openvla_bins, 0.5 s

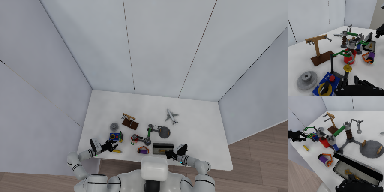R 165 420 1215, -57 3 82, 77 -34 54, 0. L -218 367 1254, 73 -11 68, 50 77 -41, 24. Camera 1349, -1 -46 -89

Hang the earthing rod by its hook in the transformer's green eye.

128 127 128 128 128 128 0 146 124 145 129 128 130 133
